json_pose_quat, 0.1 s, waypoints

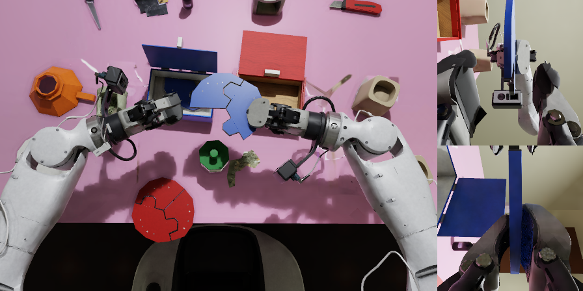R 427 -56 182, 18 98 0, 0 0 100, 7. L 446 97 179, 43 -90 -3, 2 -3 100, 40. Camera 229 3 925, 17 0 -98, 2 -100 0
{"right": {"position": [0.427, -0.056, 0.182], "rotation": [0.062, 0.063, 0.703, 0.706], "gripper": 0.007}, "left": {"position": [0.446, 0.097, 0.179], "rotation": [0.679, 0.700, 0.160, 0.151], "gripper": 0.040}}

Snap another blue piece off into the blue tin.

{"right": {"position": [0.428, -0.057, 0.182], "rotation": [0.062, 0.062, 0.703, 0.706], "gripper": 0.000}, "left": {"position": [0.446, 0.088, 0.181], "rotation": [0.690, 0.693, 0.151, 0.147], "gripper": 0.041}}
